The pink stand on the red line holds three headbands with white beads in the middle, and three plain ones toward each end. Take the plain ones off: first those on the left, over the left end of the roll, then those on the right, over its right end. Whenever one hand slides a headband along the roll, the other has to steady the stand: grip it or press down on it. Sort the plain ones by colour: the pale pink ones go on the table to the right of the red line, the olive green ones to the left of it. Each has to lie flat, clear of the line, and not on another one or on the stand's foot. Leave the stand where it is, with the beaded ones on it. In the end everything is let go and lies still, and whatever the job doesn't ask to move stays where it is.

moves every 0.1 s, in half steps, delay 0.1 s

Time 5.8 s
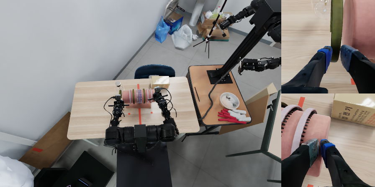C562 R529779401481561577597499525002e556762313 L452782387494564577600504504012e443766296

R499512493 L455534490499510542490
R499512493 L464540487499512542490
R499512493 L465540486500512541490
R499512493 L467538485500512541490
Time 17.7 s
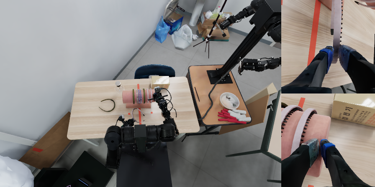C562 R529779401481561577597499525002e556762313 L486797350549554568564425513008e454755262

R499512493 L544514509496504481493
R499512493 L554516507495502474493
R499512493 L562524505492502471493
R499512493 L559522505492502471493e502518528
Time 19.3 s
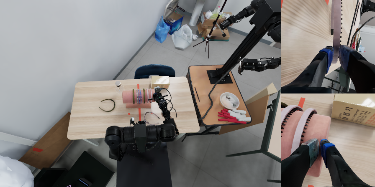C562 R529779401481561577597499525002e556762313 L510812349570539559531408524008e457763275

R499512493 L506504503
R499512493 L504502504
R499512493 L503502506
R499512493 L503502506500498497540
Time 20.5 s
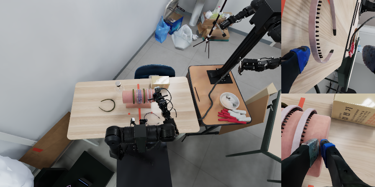C562 R529779401481561577597499525002e556762313 L511814349571538559529407524070e458764277

R499512493
R499512493
R499512493 L475490493504500513500
R500512492 L451478486505502526500
R499512493 L453474497509502536500
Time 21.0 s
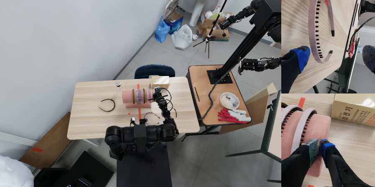C562 R529779401481561577597499525002e556762313 L510812350570539560532408523070e458764276

R499512493 L463482510509502541500
R499512493 L478474526509502538460
R500512492 L483470532509502538460
R500512492 L483468535511502539467e479508522
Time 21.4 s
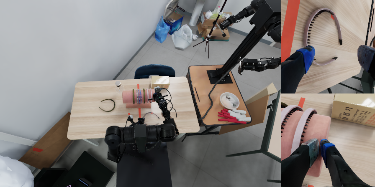C562 R529779401481561577597499525002e556762313 L503808353556554562556420519047e454762273

R499512493 L482462539513504537486e476510530
R499512493 L475460537513506540495
R499512493 L470458539511504539500
R499512493 L470460536511504539500
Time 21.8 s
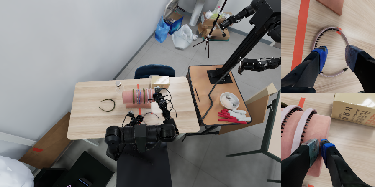C562 R529779401481561577597499525002e556762313 L498802359541564565576437515024e452764278

R499512493 L470460536511504539500
R500512492 L472464532511504539500e506510527
R499512493 L475466532514504539500e515508522
R499512493 L481472526510500537500
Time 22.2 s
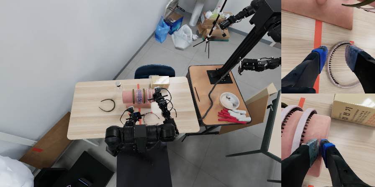C562 R529779401481561577597499525002e556762313 L492796365523569569591460509024e450766284

R499512493 L484470526510500537500
R500512492 L485466533512502536500
R499512493 L480462538512502536500e526508531
R499512493 L473444553510502531500e534508539
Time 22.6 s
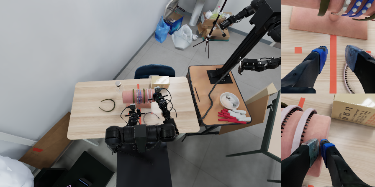C562 R529779401481561577597499525002e556762313 L488790370505568574599486506024e452767291

R499512493 L472430561506500524500
R500512492 L476444547507498513500
R500512492 L491470525506498503500
R500512492 L497494506e509500497
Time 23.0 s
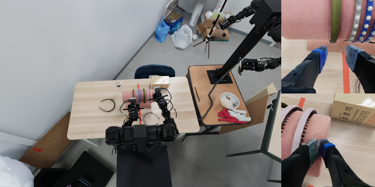C562 R529779401481561577597499525002e556762313 L484781379496565576600500506024e456768299

R499512493 Le509500495
R499512493
R499512493 L497504497
R500512492 L497504497
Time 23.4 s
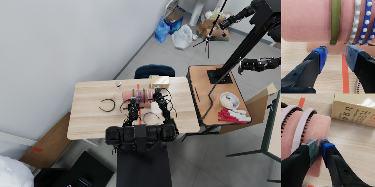C562 R529779401481561577597499525002e556762313 L484780380496565576600499506024e457768299

R499512493
R499512493
R499512493
R499512493
R500512492
R499512493
R499512493 L499500517
R500512492 L500500530
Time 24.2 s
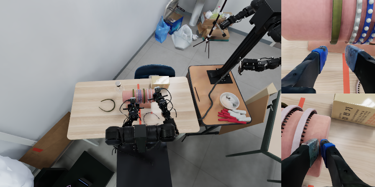C562 R529779401481561577597499525002e556762313 L483781379495565576600500506024e457768299

R499512493 L502496534
R499512493 L503496530e516500515
R499512493 L502500526e515500510
R499512493 L502502520
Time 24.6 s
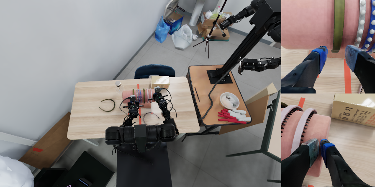C562 R529779401481561577597499525002e556762313 L482781384495565576600501506024e458768302

R499512493 L504502519
R499512493 L504500519
R500512492 L504500516
R500512492 L504500513
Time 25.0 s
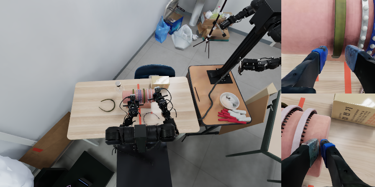C562 R529779401481561577597499525002e556762313 L482782387495565575600500507024e459768303

R499512493 L504500510
R499512493 L504498507
R499512493 L504496504
R499512493 L506496503501500499476
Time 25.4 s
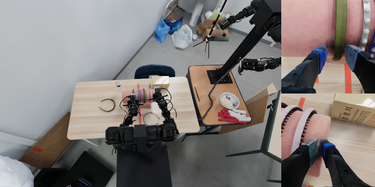C562 R529779401481561577597499525002e556762313 L482783388495565575600500507024e459768304

R500512492 L506496503501500499476
R500512492 L503496503501502499488
R499512493 L503496503503502500489
R499512493 L501498501501500501489
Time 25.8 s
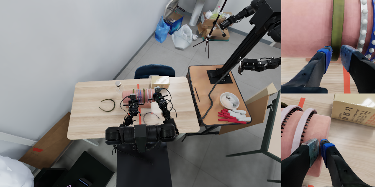C562 R529779401481561577597500525002e556762313 L483783388496565576600500506012e460768304

R499512493
R500512492
R500512492
R499512493
R499512493
R499512493
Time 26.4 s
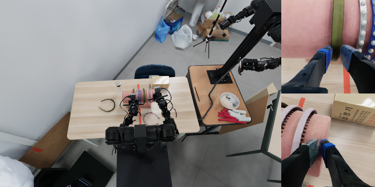C562 R529779401481561577597500525002e556762313 L483782389496565576600500506012e459768304

R500512492
R500512492 L473498498
R499512493 L448496494
R499512493 L422498493
R500512492 L414500493
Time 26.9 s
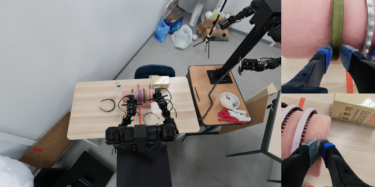C562 R529779401481561577597500525002e556762313 L478782388497565576600499505012e457768304

R502512493 L428502493
R500512492 L430502492
R500512492 L427502492
R500512492 L430500492
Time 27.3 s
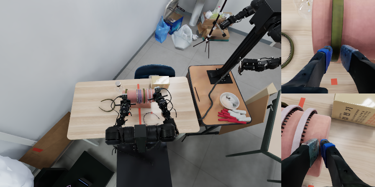C562 R529779401481561577597500525002e556762313 L465781388497565576600499506012e449767300

R502512493 L433504478498498510490
R502512493 L435508462498500518490
R502512493 L447510464498502515490
R500512492 L462514451496502523490
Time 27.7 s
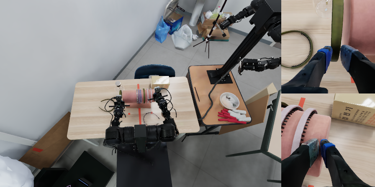C562 R529779401481561577597500525002e556762313 L453782384491564576600506507012e442765295

R499512493 L468516437495502532490
R502512493 L480516450495502524490
R500512492 L485522446494504522490
R502512493 L478520436495502532490
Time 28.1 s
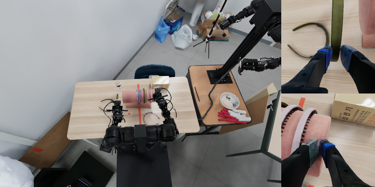C562 R529779401481561577597500525002e556762313 L447784376481563575597523506012e438763287

R502512493 L486520447494504522490
R500512492 L489524447494504522490
R500512492 L478524438497502532490
R502512493 L489526447492504521490
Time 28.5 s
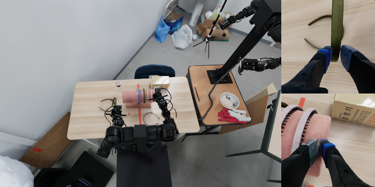C562 R529779401481561577597500525002e556762313 L443786367468558575591542506012e436759279

R502512493 L486532447491504522490e510480452
R500512492 L475532444495504532490e517480448
R500512492 L485532451491500520490
R502512493 L483540450488500519490
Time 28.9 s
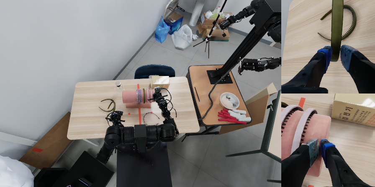C562 R529779401481561577597500525002e556762313 L439790358461553575581558502012e437755270

R502512493 L475534452493502531490
R500512492 L475548444486504535490e525486465
R500512492 L481550447483506535490e532492470
R502512493 L479546451482504533490
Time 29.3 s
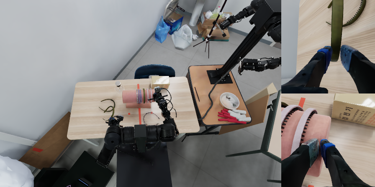C562 R529779401481561577597500525002e556762313 L435796351451546574566575497012e439753266

R502512493 L479542457479504533490
R500512492 L480538464481504532490
R502512493 L484540466481504532490e529506492
R499512493 L485538470482504531490e534508495
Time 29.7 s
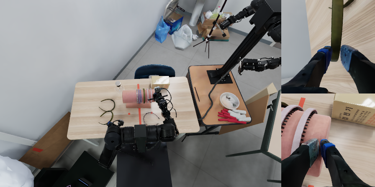C562 R529779401481561577597500525002e556762313 L431803344443541571545588485012e442753264

R500512492 L487534474484500524490
R502512493 L491524481488500514490
R502512493 L493518490494500511490
R500512492 L495518491495500510490
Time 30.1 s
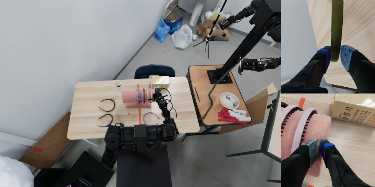C562 R529779401481561577597500525002e556762313 L429809340439539569531592476012e446755264

R502512493 L495518491494500508490
R502512493 L495514494497500506490
R499512493 L497514497497500503490e520506501
R500512492 L500510497e521504499
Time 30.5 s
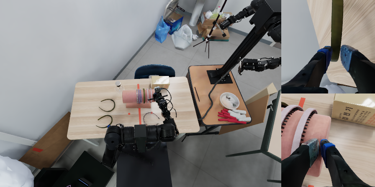C562 R529779401481561577597500525002e556762313 L428812339438537569526593473012e447756265

R502512493 L499510496
R502512493 L497510497
R502512493 L497508497500498500540
R500512492 L497506497500498500540
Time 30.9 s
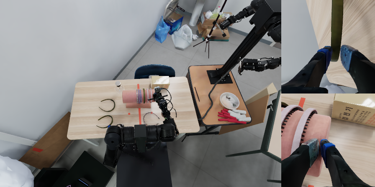C562 R529779401481561577597500525002e556762313 L428813339438537569525593473016e449757265

R500512492 L497504497500498500540
R502512493 L497500500500498500530
R502512493 L499500499500498500516
R502512493 L499500499500498500507
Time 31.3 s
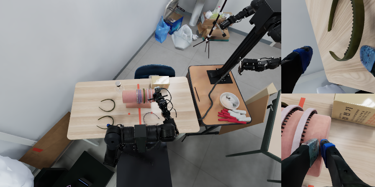C562 R529779401481561577597500525002e556762313 L428814339437537568525593472066e450757265

R500512492
R502512493
R502512493
R500512492
R502478490 L531482510500500486500
R503442489 L559464519502500473500
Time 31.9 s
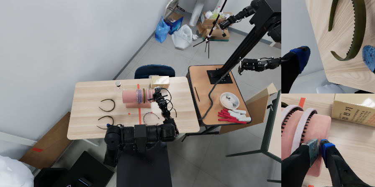C562 R529779401480562576597500525002e556762313 L428814339437539568526592472070e450757265

R496442487501504499500 L561454539505500468500
R493450493511512500500 L548464545501500469500
R491474484508514500500 L535464552502500473500
R485486481506510503522 L532458558505500473460
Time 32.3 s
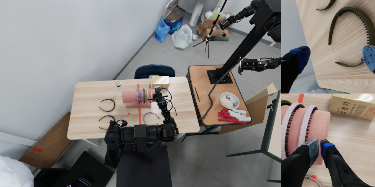C562 R529774397485565574598499520002e556762313 L438807346445550567543586472070e451757265

R485488481506508503522 L532456561505500473460
R488490481504508502513 L530452565505500473460
R490488490504506502500 L518468543503500483469
R490490493507504502500 L517464542505500485481e493516531
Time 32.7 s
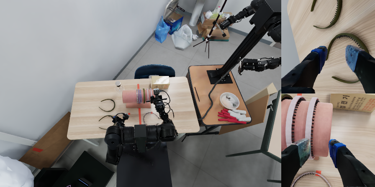C562 R527774392490566575599500514023e554763310 L444800356455558568557577473018e453760269

R492490491507506502500 L523462545501500480494e494520541
R491494487506506503500 L530444562504502477500
R493490493507504502500 L520458545506502486500
R495492494507502502500 L521456543506500483500
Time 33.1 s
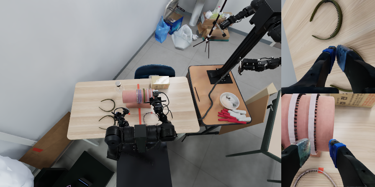C562 R526776389493566575600499510023e553764308 L448793364462563568567569473002e453764277

R495492494507504502500 L525456542501500480500
R495494491507504502500 L531440556505500476500e505520569
R493490496506502503500 L520456539505500485500e488512552
R494490497506502503500 L518454540506502486500
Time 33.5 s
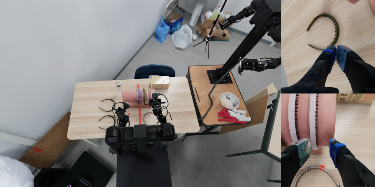C562 R526777387494566575600499508023e552764305 L452786371470568567576559474002e456767286

R494492497507502502500 L524452543502502479500
R495496494506502500500 L528442553507502475500
R496496493506502500500 L529440558510498469500
R495496494507502502500 L528448553507496466500e503496574
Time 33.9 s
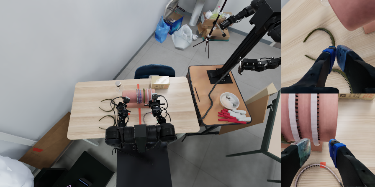C562 R525779385496566575600499507023e551764303 L457778379481571568584548473002e458768297

R496494498507502502500e485504484 L520462539505498476500e485494555
R496494498506502503500e485504484 L510472534505498479500
R496494498506500503500 L507482531505496476500
R501492501507502502500 L505484528505494479500e481494526
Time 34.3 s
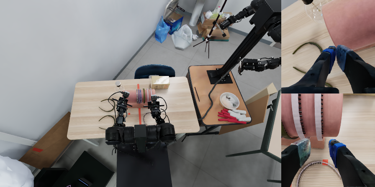C562 R524781382495567575600500506023e550765300 L461771387494571570592532476002e458767307

R500490503507502502500 L509490524505494476500e472494520
R500490503507500502500 L502494523505496479500
R500490503507500502500 L499498520503496483500
R501488504506500500500 L497498514503496489500
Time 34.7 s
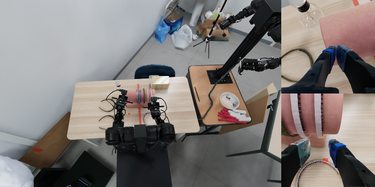C562 R524783381496566575600500506023e550765298 L463769391504569572597516480002e456766310

R500486506506500500500 L501502513503496486500e470496503
R500486506508502500500e490502495 L500504514503494483500e466496502
R500486506508502500500e490502493 L492508515503496486500
R498488504506500503500 L497508514505496485500
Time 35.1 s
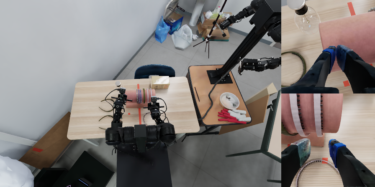C562 R523783381496566575600499506023e549765297 L464769394509566574598505483002e453766311

R501486507507500502500 L496506507502496490500
R503484509508500500500 L497506500e487498498
R503484509506500500500 L500506497e486498500
R501484510506500500500 L499504499
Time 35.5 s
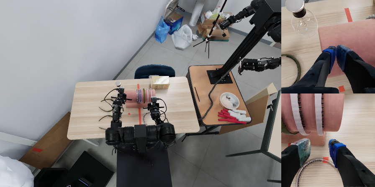C562 R523784380496566575600500506023e549765296 L464769396512564576599499485002e452766311

R501482510507500502500 L499504499
R501486507 L499504499
R501492504
R500496503
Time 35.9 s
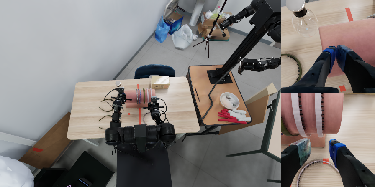C562 R523783381496565576600500506023e549765296 L463769396512564576599499485002e451766311

hold
hold
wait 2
R499500517 L501516507
R498500530 L502530511
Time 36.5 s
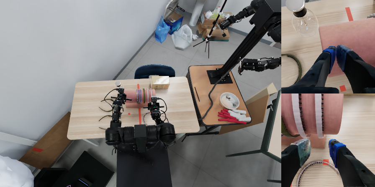C562 R523782382495564577600500506023e548765297 L463769396512564576599499485002e451766311

R500502533 L503534509
R498506524 L501528501
R499508520 L500522497e486500491
R498510515 L500520494e485500490
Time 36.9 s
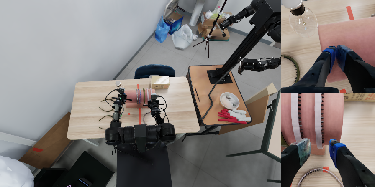C562 R523782387495564577600500506023e548766301 L464775398512564576599499485002e451766310

R498508515 L497518494
R500510514 L496518496
R498508513 L497520494
R500508508 L497520491
